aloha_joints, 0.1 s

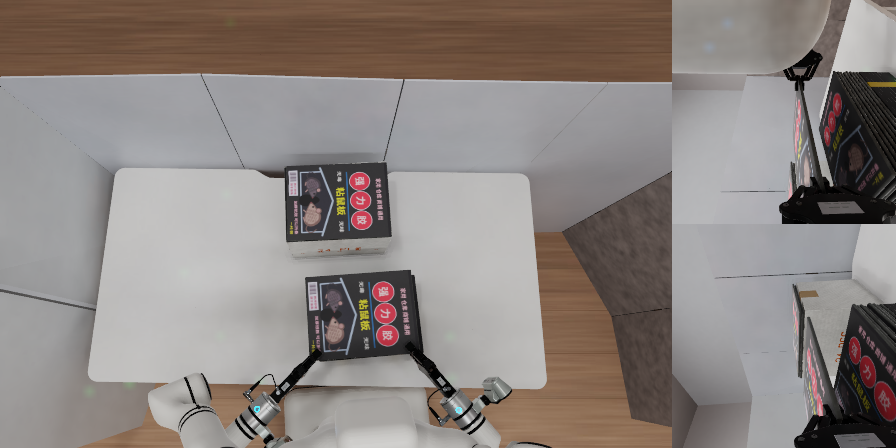R joints -22 89 -158 -85 23 -58 79, 203 -102 209, 77 63 -1, -2 0 -100, 7. L joints -29 -101 57 -81 -93 -117 309, 192 106 208, 70 -71 -1, -1 0 -100, 7. Camera 184 62 1372, 26 0 -97, -2 -100 0
[-0.501, -1.758, 1.000, -1.421, -1.628, -2.040, 5.392, 0.11, -0.389, 1.549, -2.755, -1.477, 0.398, -1.016, 1.378, 0.11]

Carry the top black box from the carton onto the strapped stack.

[-0.308, -1.860, 0.963, -1.177, -1.610, -1.957, 5.338, 0.00, -0.393, 1.622, -2.797, -1.171, 0.362, -1.244, 1.435, 0.00]
